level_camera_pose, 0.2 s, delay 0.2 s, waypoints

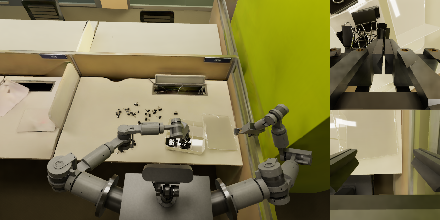R 506 1165 562, -2 97 24, 100 4 -7, 74. L 170 1334 625, 29 94 17, 47 -29 83, 2. Camera 1437, 1 84 54, 100 -1 0
R627791390498597524600504493074 L542833406529594517547471583002

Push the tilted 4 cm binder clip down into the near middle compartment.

R626791391498597524600504493074 L543833405537592509580463547000
